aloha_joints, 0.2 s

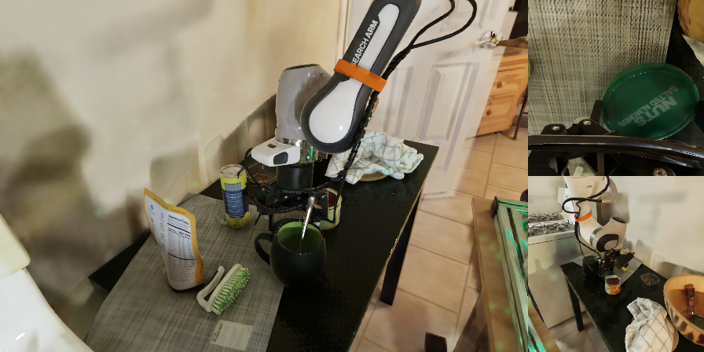R joints -33 29 32 -134 -5 158 -101, 501 53 27, -2 23 -97, -98 -18 -2, 86. Camera 302 575 540, 37 -75 -55, -91 -41 -5
[-0.578, 0.506, 0.562, -2.347, -0.081, 2.750, -1.757, 0.97]

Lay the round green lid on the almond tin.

[-0.648, 0.413, 0.656, -2.312, -0.002, 2.599, -1.781, 0.85]
